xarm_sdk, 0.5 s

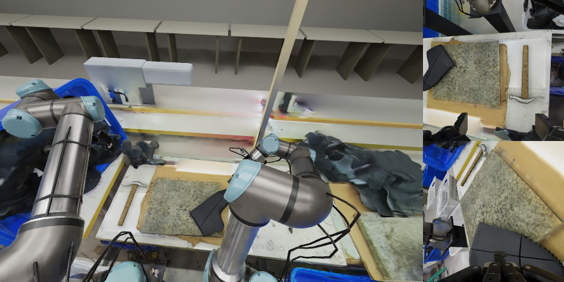R 445 -128 154, -45 64 -62, 58 -31 -75, 0. L 399 417 390, 0 -33 -95, 0 95 -33, 87. Camera -47 -42 986, 68 3 -73, 6 -100 2
right.set_servo_cartesian([444.6, -128.3, 153.9, -129.7, -13.6, 45.9])
right.set_gripper_position(0)
left.set_servo_cartesian([399.2, 417.2, 390.1, -161.0, -0.2, -179.9])
left.set_gripper_position(845)

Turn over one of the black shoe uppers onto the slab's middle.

right.set_servo_cartesian([448.0, -160.5, 119.1, -118.0, 0.1, 24.6])
right.set_gripper_position(2)
left.set_servo_cartesian([399.4, 417.3, 390.1, -161.0, -0.1, -179.9])
left.set_gripper_position(850)
